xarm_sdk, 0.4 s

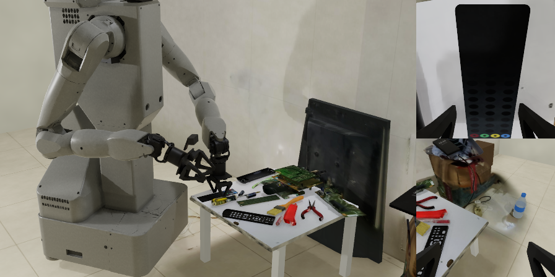R 449 -245 239, 94 0 -34, 0 -100 -1, 89. L 391 52 12, 0 1 -100, -75 66 0, 62. Camera 959 -1659 910, -32 88 -34, 94 34 0
right.set_servo_cartesian([449.0, -244.7, 238.6, -177.5, -70.1, -2.6])
right.set_gripper_position(844)
left.set_servo_cartesian([391.3, 52.4, 12.0, 179.9, 0.3, -131.4])
left.set_gripper_position(581)

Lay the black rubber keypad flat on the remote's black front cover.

left.set_servo_cartesian([390.4, 52.0, 10.1, 180.2, 0.0, -132.0])
left.set_gripper_position(322)
